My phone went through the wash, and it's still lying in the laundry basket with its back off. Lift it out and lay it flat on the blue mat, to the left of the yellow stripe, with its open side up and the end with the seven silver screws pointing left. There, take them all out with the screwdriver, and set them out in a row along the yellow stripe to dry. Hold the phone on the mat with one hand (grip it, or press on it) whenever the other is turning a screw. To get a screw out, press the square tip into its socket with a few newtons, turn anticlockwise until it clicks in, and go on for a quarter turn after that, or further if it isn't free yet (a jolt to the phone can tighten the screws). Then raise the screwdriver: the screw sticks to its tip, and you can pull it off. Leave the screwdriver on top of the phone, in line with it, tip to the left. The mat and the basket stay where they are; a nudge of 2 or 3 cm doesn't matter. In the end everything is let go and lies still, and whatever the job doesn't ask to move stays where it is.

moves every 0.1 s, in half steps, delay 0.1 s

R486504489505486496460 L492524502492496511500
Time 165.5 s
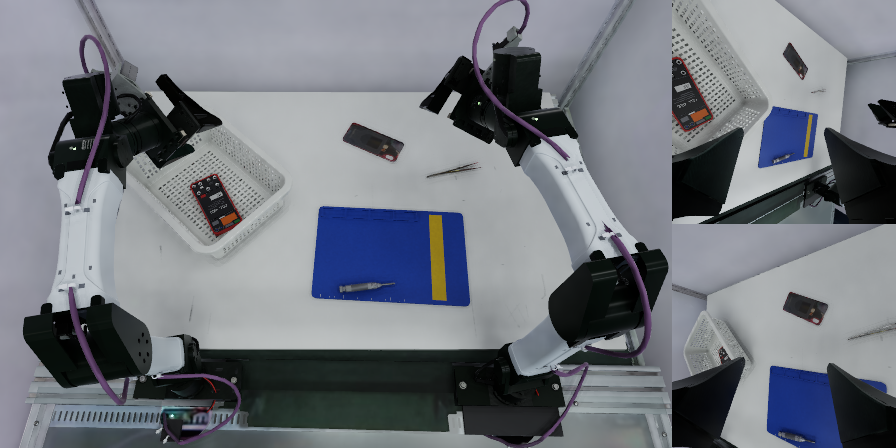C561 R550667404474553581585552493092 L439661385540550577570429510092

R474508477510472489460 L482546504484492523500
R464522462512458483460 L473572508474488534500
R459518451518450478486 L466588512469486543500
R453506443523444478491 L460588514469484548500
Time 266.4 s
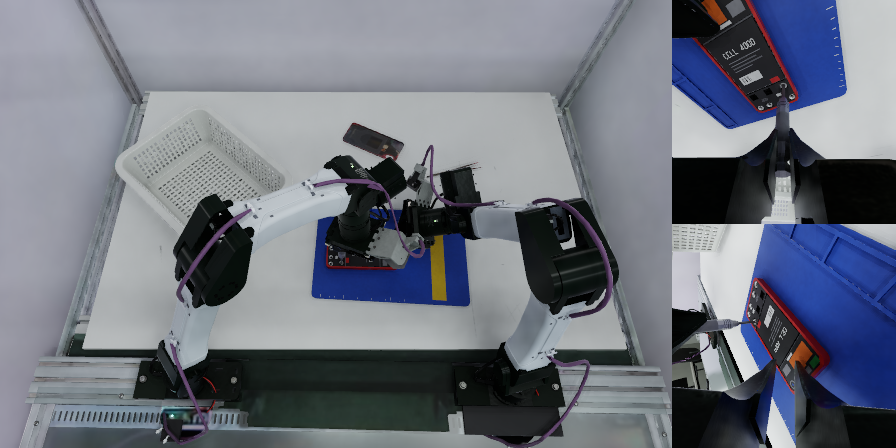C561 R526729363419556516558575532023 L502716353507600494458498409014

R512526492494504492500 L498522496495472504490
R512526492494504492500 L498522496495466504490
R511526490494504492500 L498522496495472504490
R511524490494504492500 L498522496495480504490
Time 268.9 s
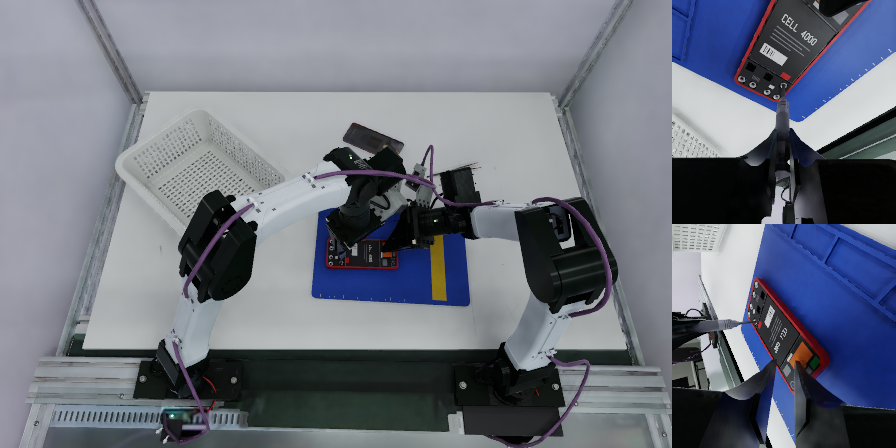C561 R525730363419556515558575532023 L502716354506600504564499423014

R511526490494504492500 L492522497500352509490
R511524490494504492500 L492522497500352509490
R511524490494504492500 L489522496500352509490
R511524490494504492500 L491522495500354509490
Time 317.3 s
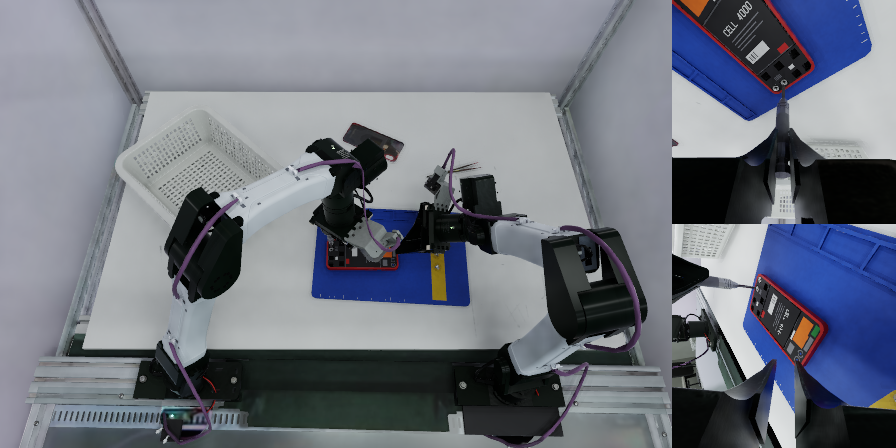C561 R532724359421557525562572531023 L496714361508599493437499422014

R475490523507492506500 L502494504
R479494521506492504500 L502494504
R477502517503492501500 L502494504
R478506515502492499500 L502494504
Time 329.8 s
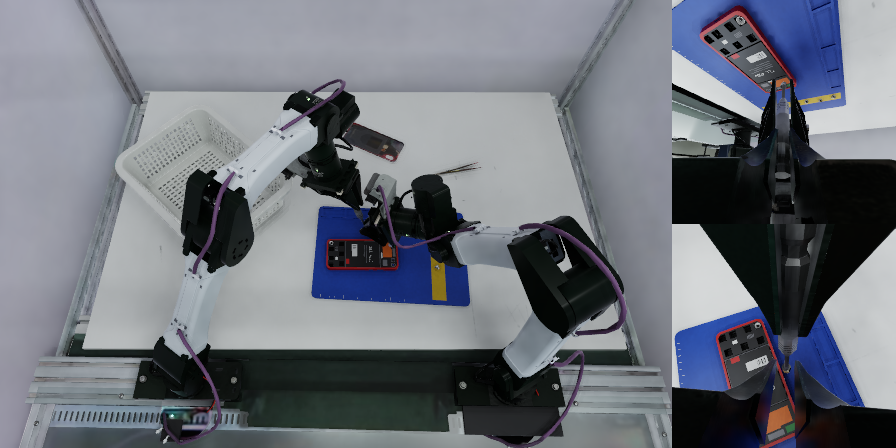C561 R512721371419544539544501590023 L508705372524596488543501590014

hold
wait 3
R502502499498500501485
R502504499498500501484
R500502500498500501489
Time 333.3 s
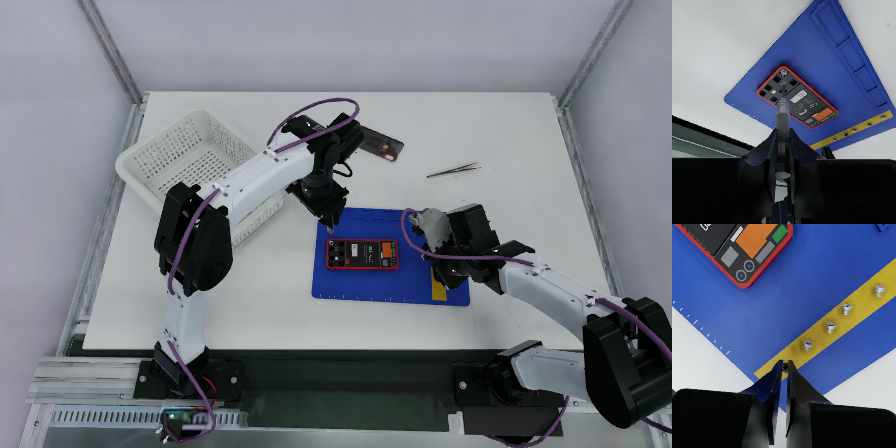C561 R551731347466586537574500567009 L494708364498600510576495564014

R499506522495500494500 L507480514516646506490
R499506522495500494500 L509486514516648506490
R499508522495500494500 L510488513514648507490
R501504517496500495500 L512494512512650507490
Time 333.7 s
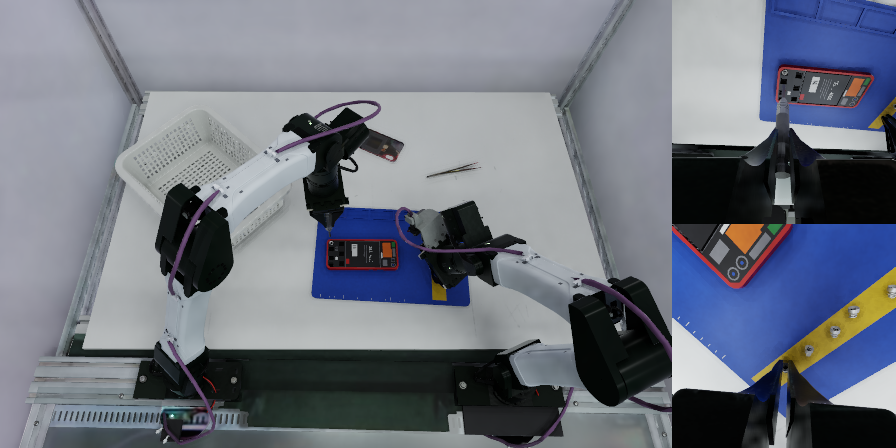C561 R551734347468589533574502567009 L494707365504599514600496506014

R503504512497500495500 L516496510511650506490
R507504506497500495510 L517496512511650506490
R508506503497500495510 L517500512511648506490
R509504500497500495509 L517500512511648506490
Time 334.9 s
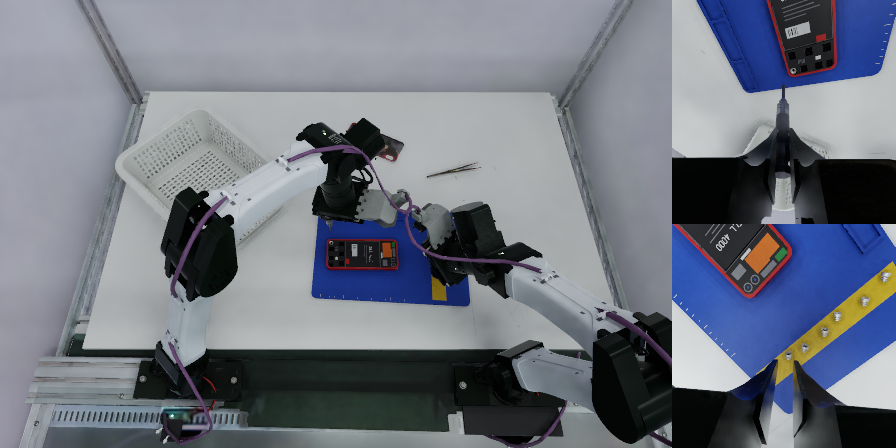C561 R550726348461581544574500567021 L496707367513599503469507405014

R462486531474514543500 L506512489495550503490
R451472541475514550500 L505524487490530502490
R446464545478514552500 L504534485486518502490
R446464545477514555500 L504536485485512505490
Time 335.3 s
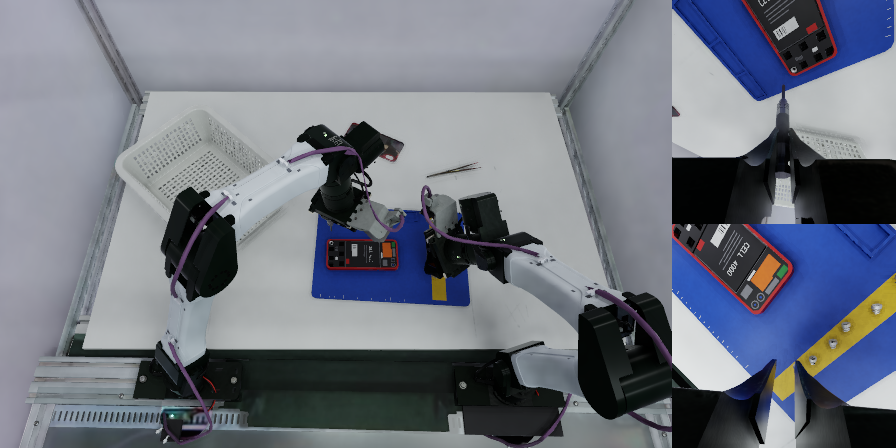C561 R546726351449578537578523559023 L496708367512599501448507415014

R449466542476514553500 L502542486486510507490
R451466541476514553500 L503534488487508506490
R452464543478512552500 L501524488488508503490
R452462543478512552500 L501516488490506502490
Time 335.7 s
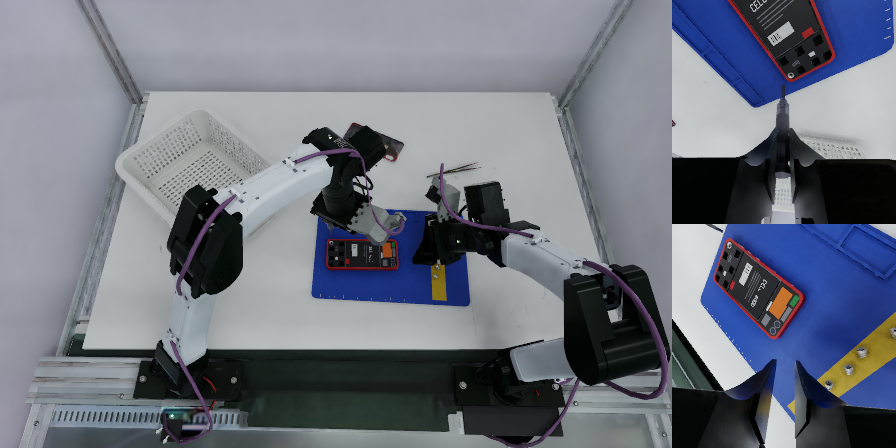C561 R540724355435569532574548547023 L496711367510600498446504416014

R454462544478512552500 L503512488492506502490
R453470537482508542500 L503512488492506502490
R451478532485502534500 L501512488492506502490
R455488526490496520500 L501512488492506502490
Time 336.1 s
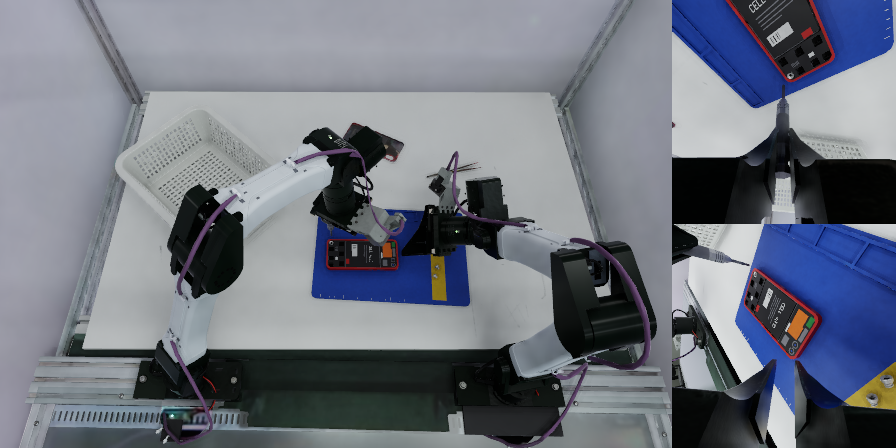C561 R535723358423558529564568535023 L496712367509600497446503416014

R460494523494492511500 L502508490494504501490
R464498517498490505500 L502502495
R474496515499492503500
R482500513500494500500
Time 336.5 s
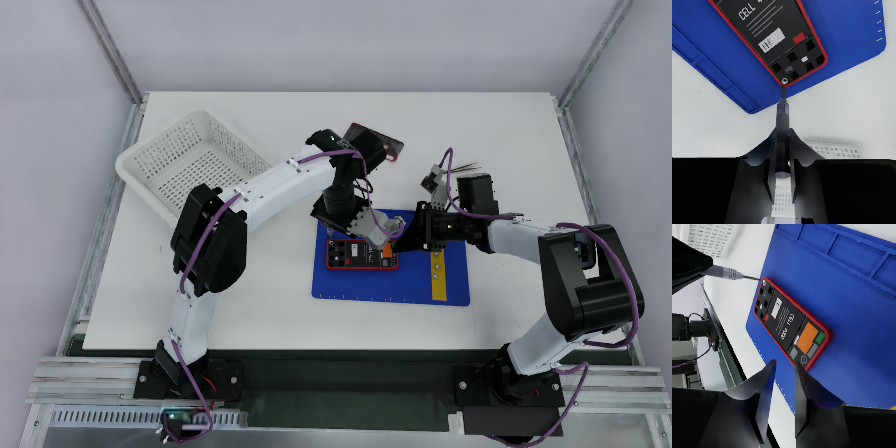C561 R530724360420555525560573533023 L496713365508599494444499417014

R485504511499494498500 L503496501
R485508509498494496500 L504498503
R484512508497492495500 L504496503
R487512506497494495500 L504496503
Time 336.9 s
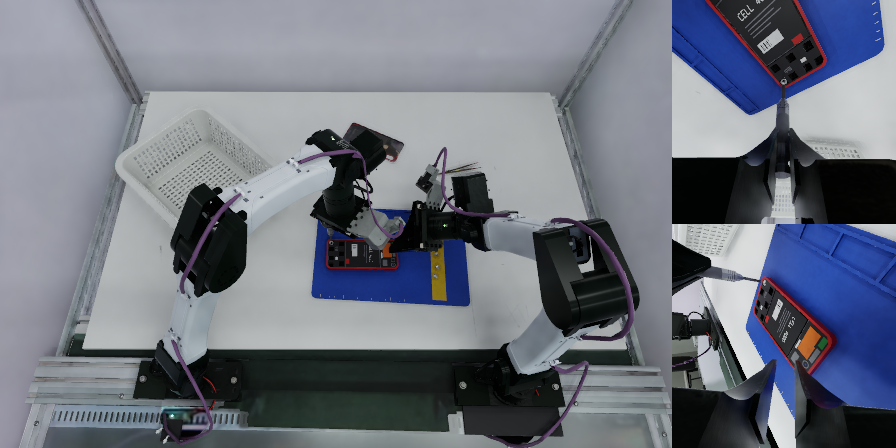C561 R528725360419555522559573533023 L496713365508599493444499417014

R493508508498496496500 L502498504
R497506508 L502498504
R497504508
R497504508
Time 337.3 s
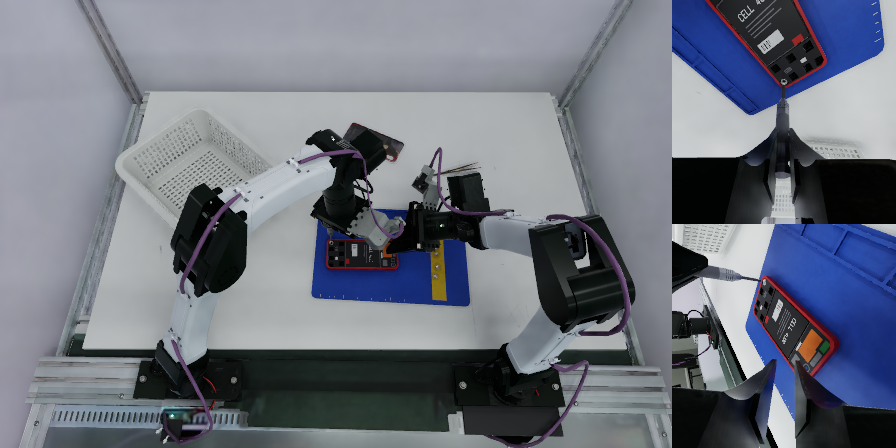C561 R527726360419555521559574533023 L496713365509599493444499417014

R497504508
R499504507
R500502504
hold
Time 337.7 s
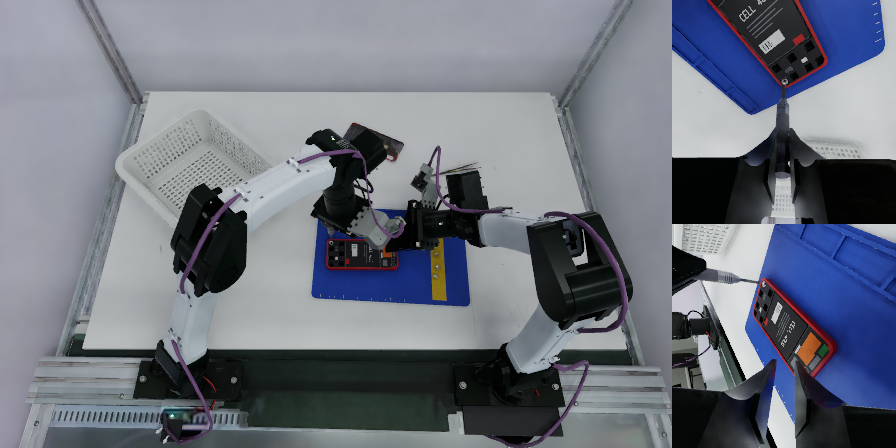C561 R527726361419556520559574533023 L496713365509599493444499417014

hold
hold
hold
hold
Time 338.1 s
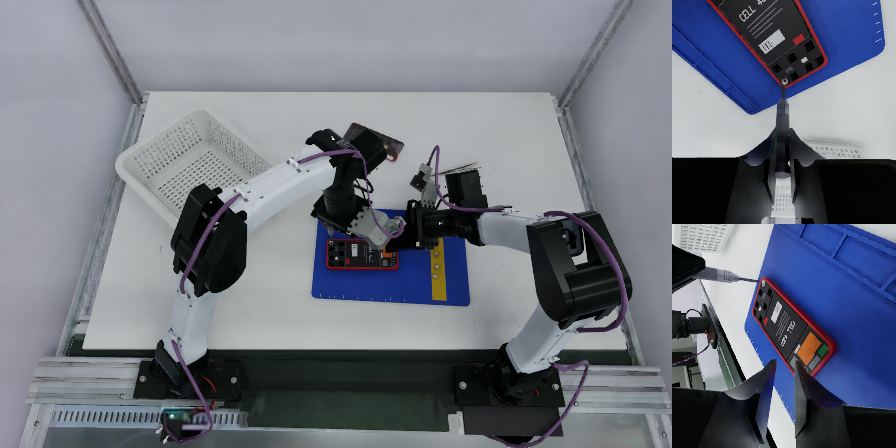C561 R527726361420556520559573534023 L496713365509599493444499417014

hold
R500512504497500499500 L500502500
R499522507495500498500 L500504500
R498528505492500497500 L500510500499500503490
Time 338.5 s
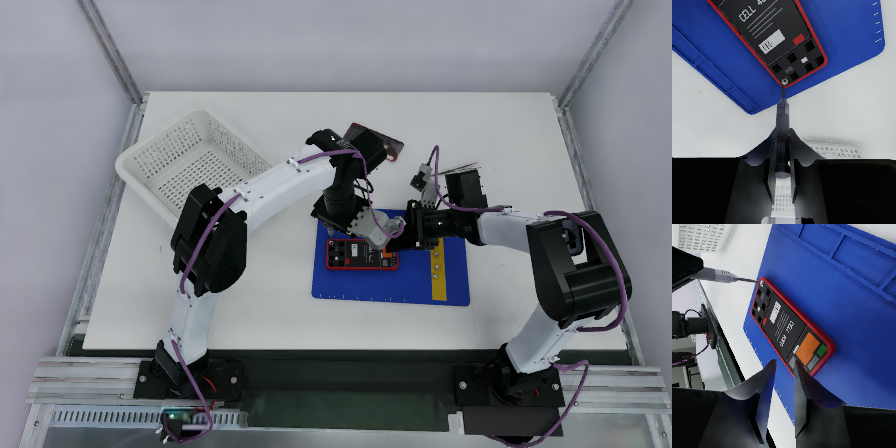C561 R527727361420557519560573533023 L496713365509599493444499417014

R500528504492500497500 L499514498
R499516503 L497514499
R501516502495500498500 L499516498497500504490
R501522497492500497500 L496520497495500504490
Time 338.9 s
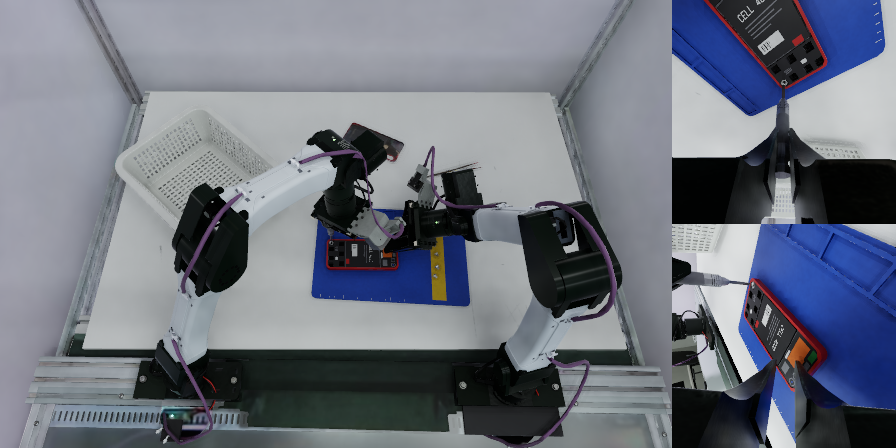C561 R527729362420558517560574531023 L496714365508599493444499417014

R503522496494502496500 L496518497495500504490
R506524493494502496500 L499520498495500504490
R507526488493502494500 L499518498
R507526488493502494500 L496524497495500504490
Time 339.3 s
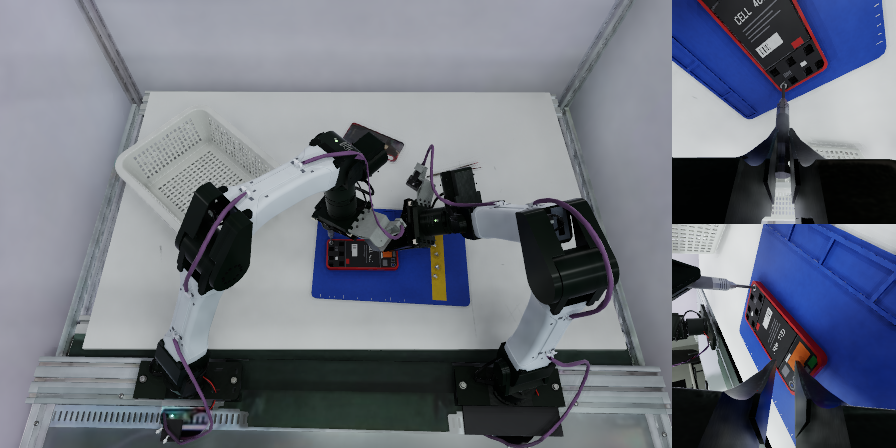C561 R526729363419557517559574532023 L497716365507599492444497417014

R507528488491502495500 L496524497495500504490
R507528488491502495500 L496524497496490506490
R507528488493502494500 L496524497496480506490
R509528487492504493500 L496524497496472506490
R509528487492504493500 L496522497496466506490
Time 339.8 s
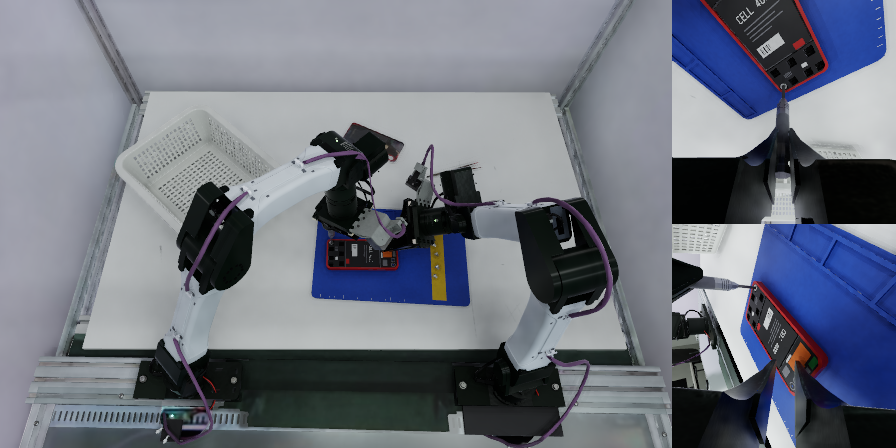C561 R526729363419556516558575532023 L497716365507599492447497415014

R509526487492504493500 L495520498496464506490
R509526487492504493500 L495520498496462506490
R509526487492504493500 L494520496496470506490
R508526485492504493500 L494520496495480504490
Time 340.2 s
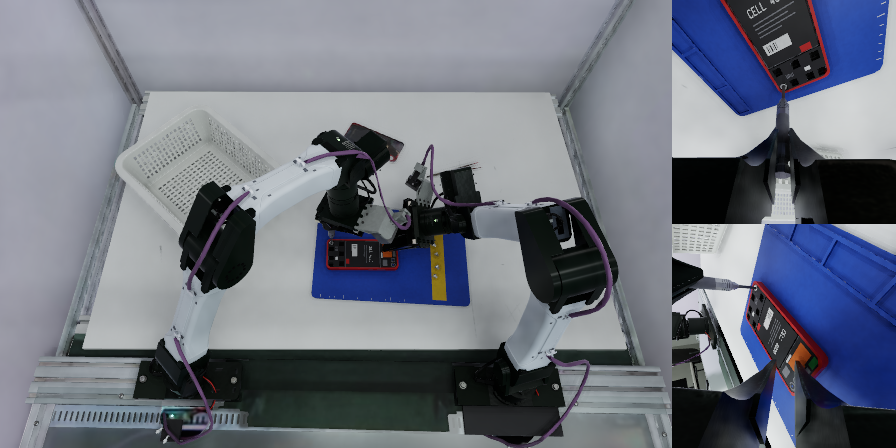C561 R526729363419556516558575532023 L497716365507599493460496409014

R509526487492504493500 L493520494495488504490
R508526485492504493500 L494520496495492504490
R509526487492504493500 L493522494495494504490
R509526487492502493500 L493520494495494504490
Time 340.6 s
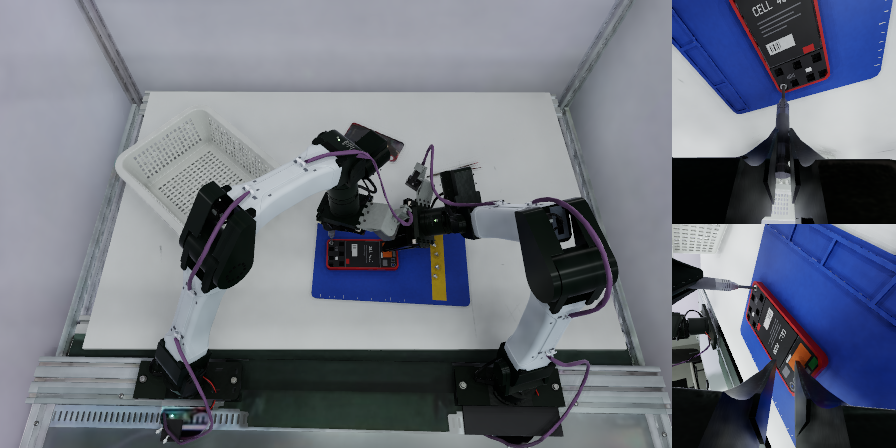C561 R526729363419556516558575532023 L497716365508599493464496407014

R509526487492502493500 L493520494495496504490
R508526485492502493500 L493520494495498504490
R509524487492504493500 L495520494
R508526485492504493500 L495520494
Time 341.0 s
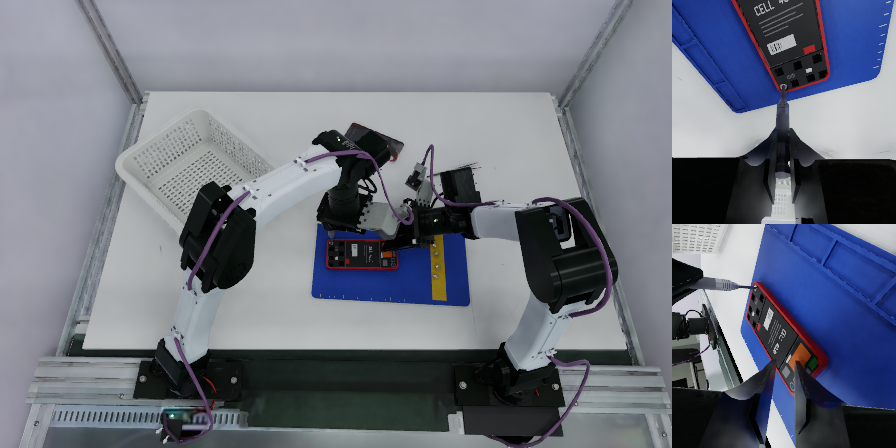C561 R526729363419556516558575532023 L497716365508599494466496406014

R509524487492504493500 L495520494
R509526487492504493500 L495520494
R509526487492504493500 L495520494
R509524487492502493500 L495520494495482504490
R508526485492502493500 L496520495497464504490
R508524485492502493500 L496520495498428505490
R509524487492502493500 L496520495498402505490
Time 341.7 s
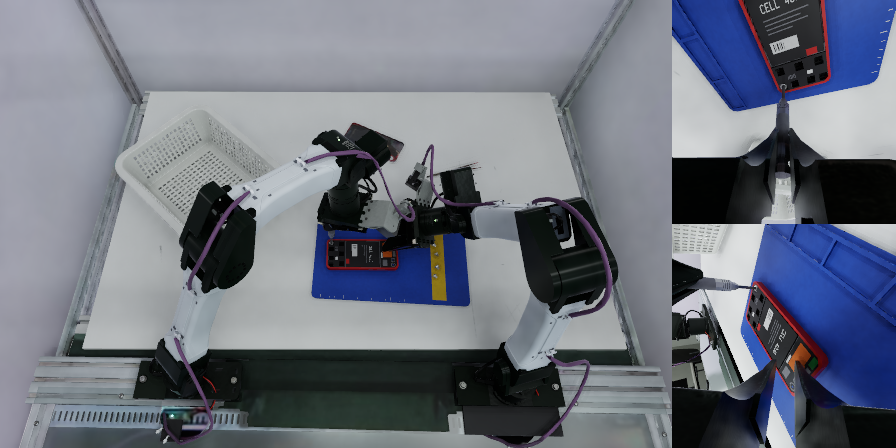C561 R526729363419556516558575532023 L497716365508600495475497403014

R509524487492502493500 L496520497498382505490
R508524485492502493500 L495520498498370505490
R508524485492502493500 L495520498497364504490
R509524487492502493500 L495520498497362504490
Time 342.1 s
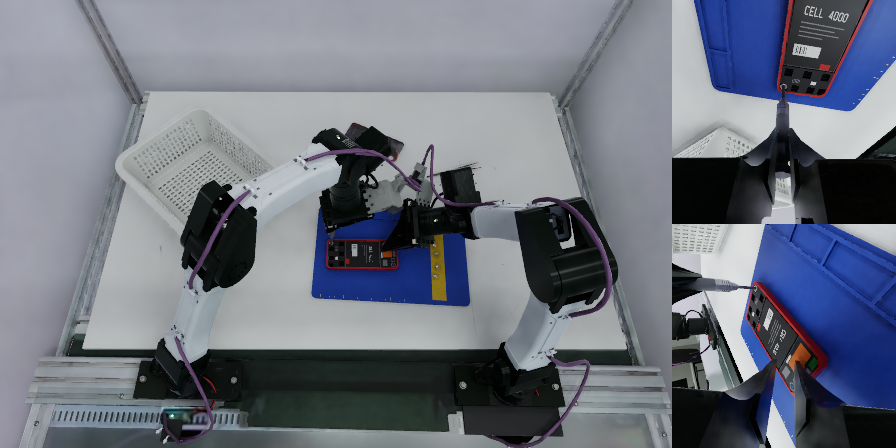C561 R526729363419556516558575532022 L497716366508600501526499403014

R509524487492502493500 L493520499498360505490
R508524485492502493500 L495520498498360505490
R508524485492502493500 L492520497498360505490
R509524487492502493500 L492520497499358507490
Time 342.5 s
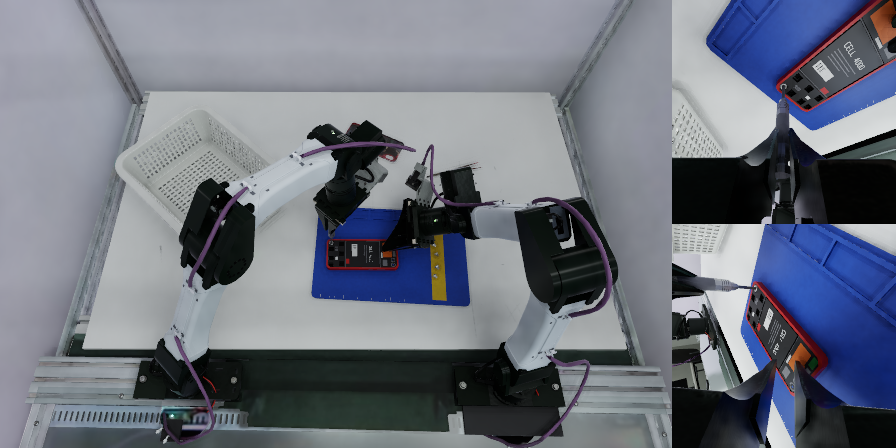C561 R526729363419556516558575532022 L496716366505600507578500438014

R508524485492502493500 L492520497499358507490
R508524485492502493500 L491520495499358507490
R508524485492502493500 L491520495499360507490
R508524485492502493500 L490520494499360507490
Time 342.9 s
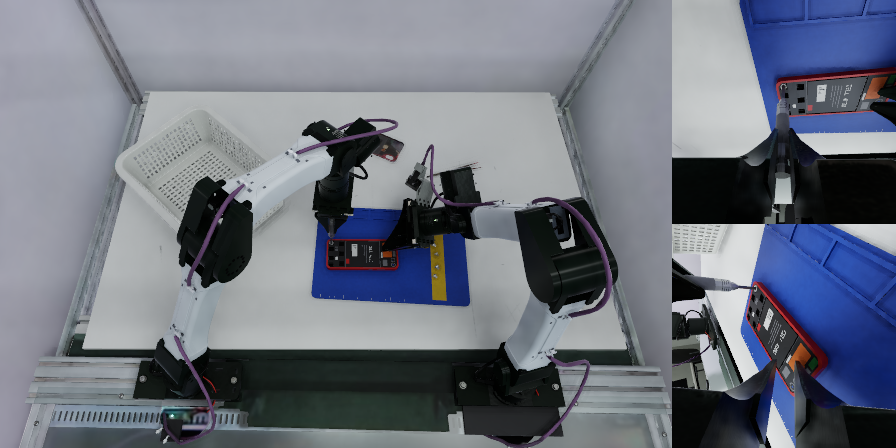C561 R526729363419556516558575532022 L496716366499600509600501498014

R510524484492502493500 L490520494501360506490
R508524485492502493500 L491520491502358508490
R508524485492502493500 L491520491502358508490
R508524485492502493500 L489520492500358509490
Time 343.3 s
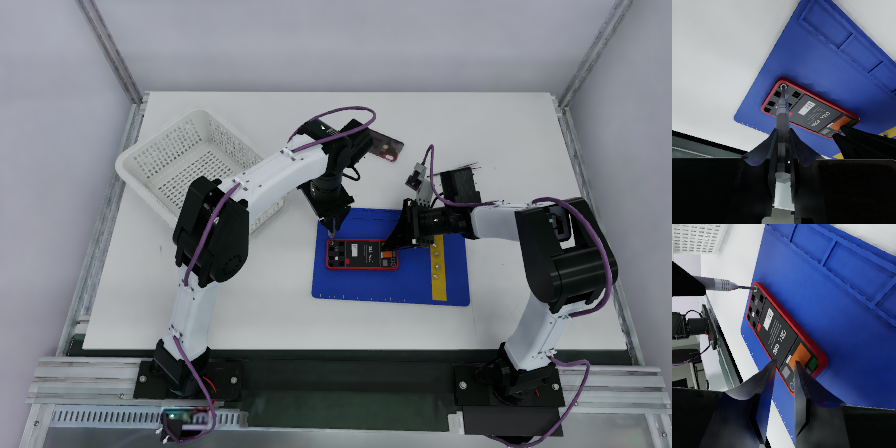C561 R526729363419556516558575532022 L495716366492599507581502559014

R508524485492502493500 L488520493500378509490
R510524484492502493500 L489520494499396507490
R510524484492502493500 L491518495501430506490
R510524484492502493500 L496514497502458504490
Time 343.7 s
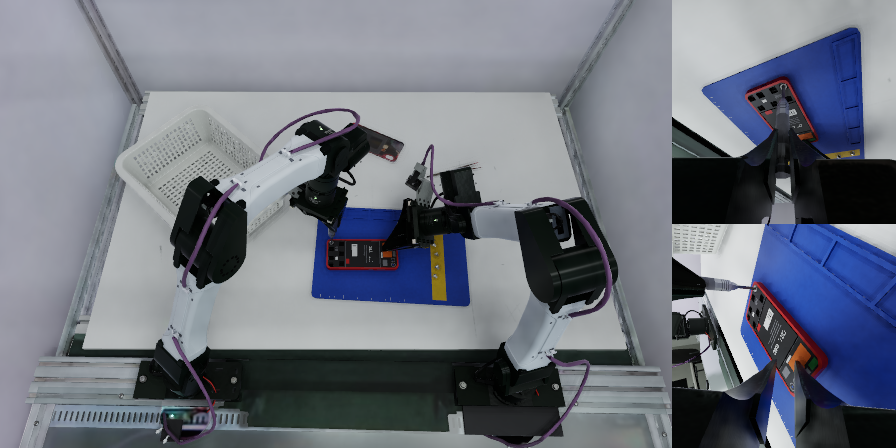C561 R526729363419556516558575532022 L495716366488599502537503593014

R508524485492502493500 L496510495502478504490
R510524484492502493500 L496508495501490502490
R510524484492502493500 L492480493507496497490
R510524484492502493500 L490450489514498493490
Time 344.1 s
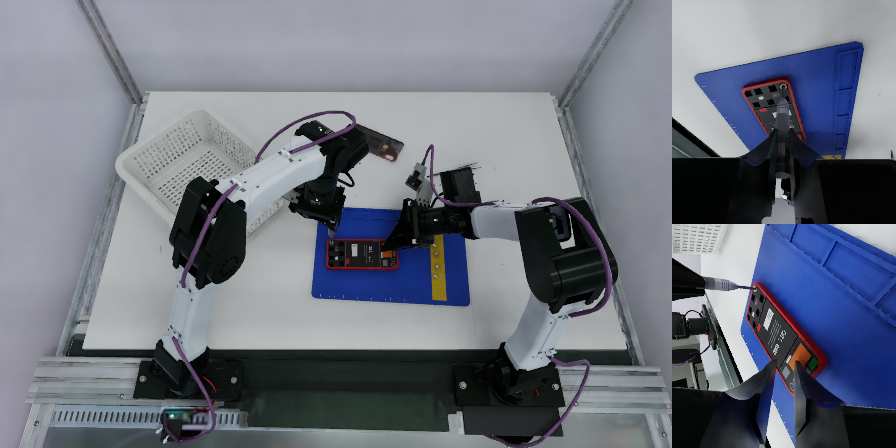C561 R526729363419556516558575532022 L495716365488599500524503597014

R510524484492502493500 L488436488515500491490
R510524484492502493500 L490424489519500489490
R510524484492502493500 L508424498510510480490
R510524484492502493500 L527430505501518469490
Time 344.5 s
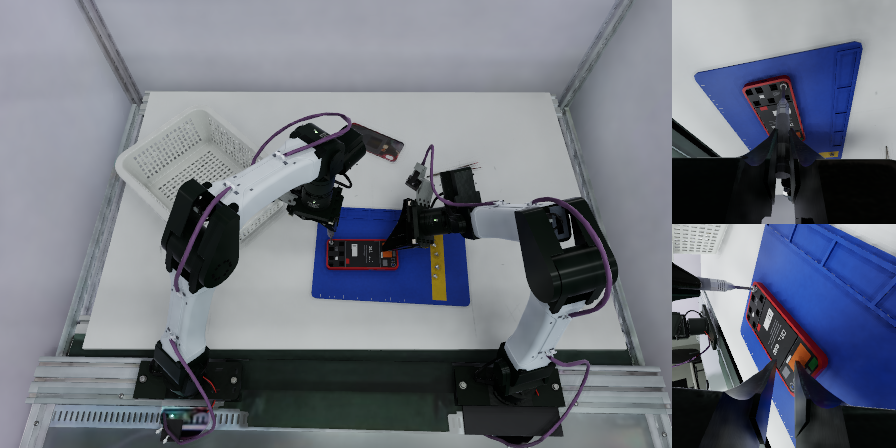C561 R526729363419556516558575532022 L495714365490600503523499597014

R510524484492502493500 L538442511489526463490
R510524484492502493500 L544448514484530461490
R510524484492502493500 L542462520480532463490
R510524484492502493500 L539472513477532465490
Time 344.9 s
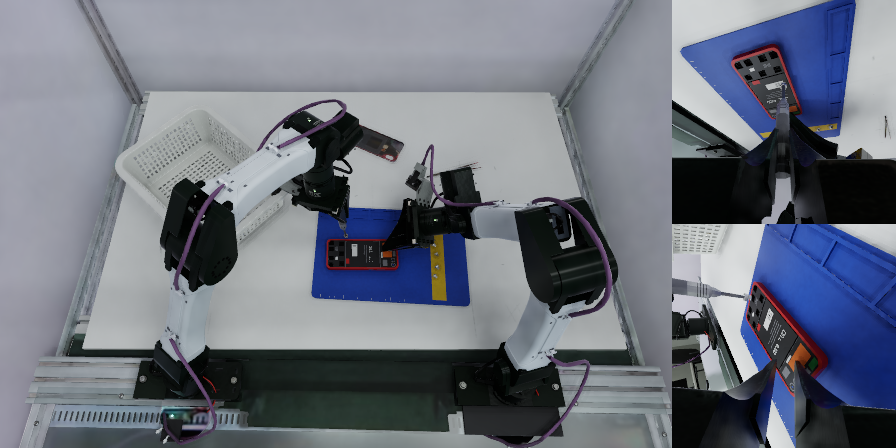C561 R526729363419556516558575532022 L501709367507600499530499595014

R510524484492502493500 L538472515483528468490
R510524484492502493500 L537468522491522471490
R510512489507500492500 L522464514499516478490
R511498490524496491500 L508462503502512486490
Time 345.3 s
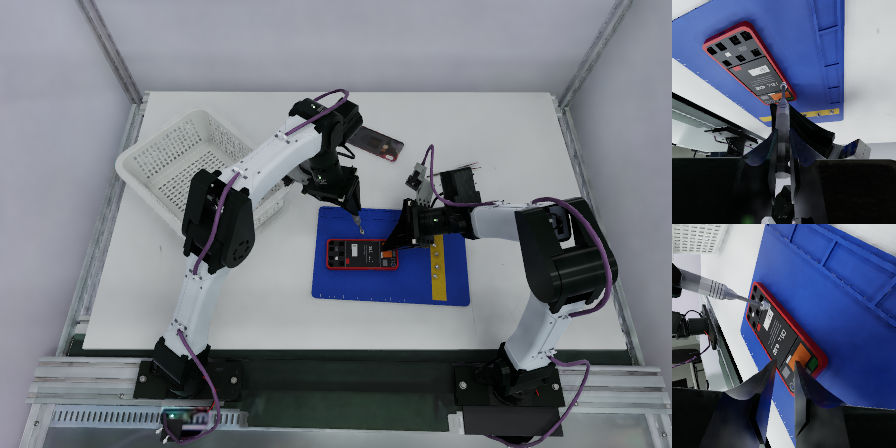C561 R526729363419556516558575532022 L508711372519597488538503592014

R511480490540494490500 L497462493503510492490
R512460492552490489500 L493462494504508494490
R503452501557488489500 L491464495505508496490
R490446516560484492500 L492464497505506496490
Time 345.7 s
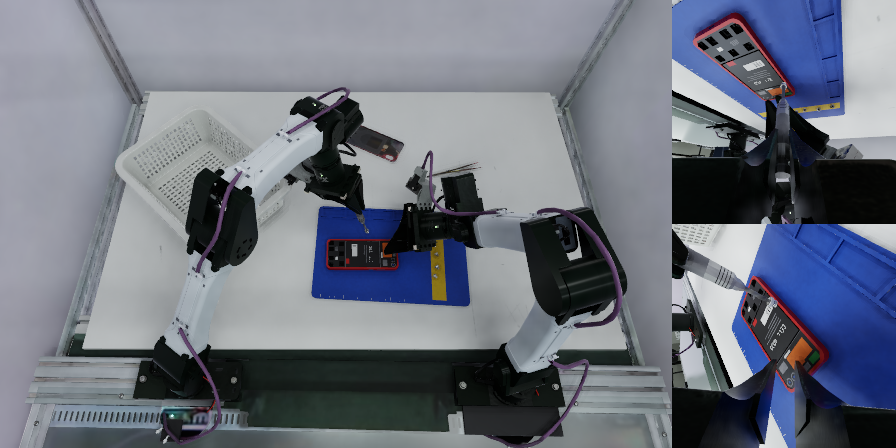C561 R527729361421558522561567543023 L509710372522597487541503591014

R474442530565480493500 L493466499505504496490
R468444535569478496500 L496468500505502496490
R465444539571478495500 L497472499505502497490
R464440541572478497500 L499476498
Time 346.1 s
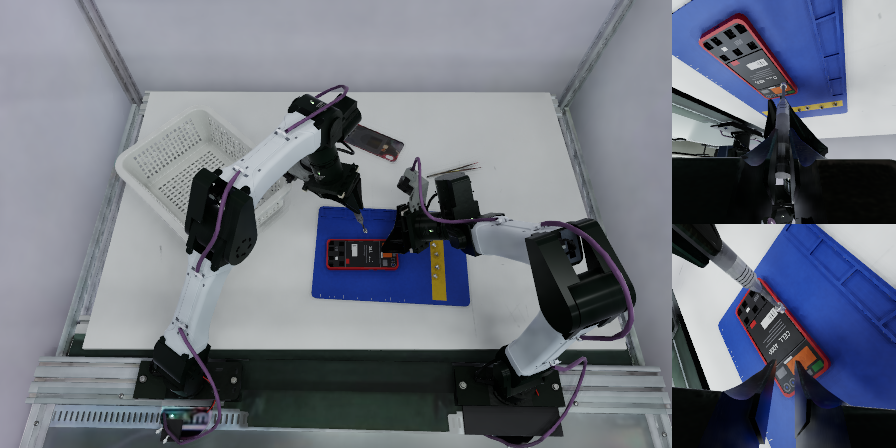C561 R524727363423558528561550562023 L508709372522596486543504590014

R461436545573476496500 L500478500505500497490
R460434547572476497500 L503482501
R470436540558482501500 L503492501
R470444539554484501500
